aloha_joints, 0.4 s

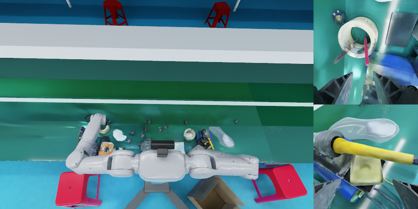R joints 81 9 -147 -131 95 -46 -78, 197 -388 146, 35 -55 -76, -84 -54 0, 71. L joints -91 20 108 -92 35 21 -68, 352 520 168, 16 34 -93, -97 -10 -20, 30. Camera -119 41 1436, 48 -2 -88, 0 -100 2
[-1.591, 0.353, 1.879, -1.613, 0.618, 0.364, -1.194, 0.36, 1.411, 0.158, -2.563, -2.291, 1.659, -0.805, -1.353, 0.86]

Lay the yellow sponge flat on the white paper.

[-1.591, 0.353, 1.879, -1.613, 0.618, 0.364, -1.194, 0.36, 1.415, 0.191, -2.558, -2.240, 1.675, -0.791, -1.327, 0.87]
